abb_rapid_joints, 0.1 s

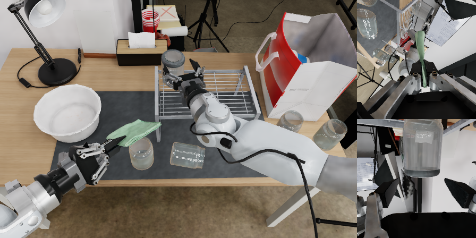R joints 33 61 -77 83 -78 -7 -33, 794 -38 268, 95 27 -13, -27 96 1, 87. L joints 38 -5 -6 -132 150 -5 -9, 478 103 327, 70 -70 -16, 49 30 82, 6. Camera 153 14 857, 58 -6 -81, -5 -100 4
T_ROB_R: MoveAbsJ [33.1,60.7,-77.1,83.3,-77.9,-6.9,-33.1], vmax, fine, tool0;
T_ROB_R: g_MoveTo 87.2;
T_ROB_L: MoveAbsJ [38.0,-4.6,-5.8,-132.0,150.2,-5.3,-9.2], vmax, fine, tool0;
T_ROB_L: g_MoveTo 6.4;

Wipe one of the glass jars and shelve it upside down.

T_ROB_R: MoveAbsJ [33.9,59.7,-77.0,85.2,-77.7,-6.4,-33.8], vmax, fine, tool0;
T_ROB_R: g_MoveTo 87.8;
T_ROB_L: MoveAbsJ [38.0,-4.6,-5.5,-132.2,153.8,-5.0,-9.3], vmax, fine, tool0;
T_ROB_L: g_MoveTo 0.0;
